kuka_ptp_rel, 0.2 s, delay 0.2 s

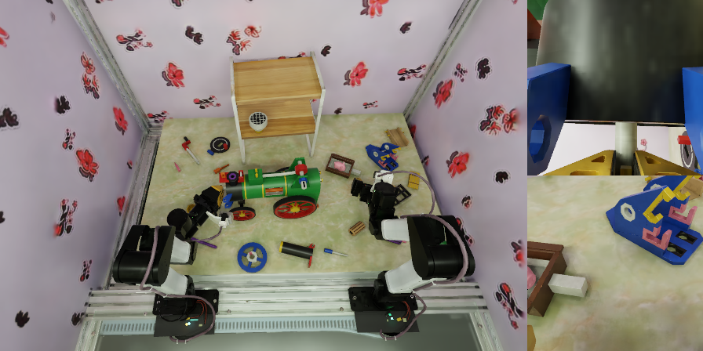R joints 1 89 21 43 14 7, 375 -340 71, 88 -22 -43, -25 -97 -1, 93. L joints -5 89 7 83 32 90, 321 200 150, 82 -57 1, 1 0 -100, 11. Camera -129 44 961, 53 1 -85, -1 -100 -2

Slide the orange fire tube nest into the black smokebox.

L: PTP_REL {A1 -0.43, A2 -0.22, A3 -0.04, A4 -0.17, A5 -0.43, A6 0.01}
L: GRIP(0.0)
